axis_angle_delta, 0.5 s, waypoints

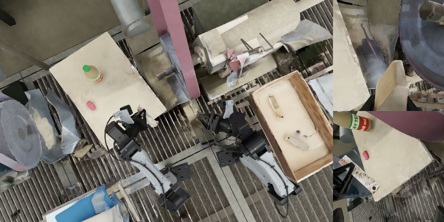R 229 -43 297, 59 57 -56, -15 -61 -78, 71. L 333 204 209, 61 -53 -59, -7 -78 62, 19. Camera 222 127 1487, 6 -2 -100, -32 -95 0

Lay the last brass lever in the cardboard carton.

right position: 3.9 13.0 -6.0; rotation: -0.19 -0.56 0.81 39.7; gripper: 7.2
left position: 0.0 0.0 0.2; rotation: 0.32 -0.67 -0.67 0.8; gripper: 0.0
